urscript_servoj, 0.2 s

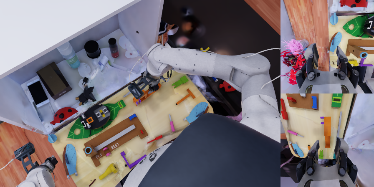R joints -39 -42 15 -87 -42 -50 56, 405 -185 116, -1 27 -96, 100 6 0, 51. L joints 103 -42 -76 -110 43 22 -57, 365 351 142, 42 0 -91, 0 -100 0, 59. Camera 131 39 1150, 25 -17 -95, -57 -82 0
servoj([-0.6854, -0.7353, 0.2646, -1.5216, -0.7414, -0.8803, 0.9799]) # right
rq_move(151) # right
servoj([1.7921, -0.7304, -1.3280, -1.9277, 0.7427, 0.3768, -0.9960]) # left
rq_move(135) # left

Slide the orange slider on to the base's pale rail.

servoj([-0.6918, -0.7546, 0.2573, -1.5059, -0.7582, -0.8703, 0.9749]) # right
rq_move(133) # left
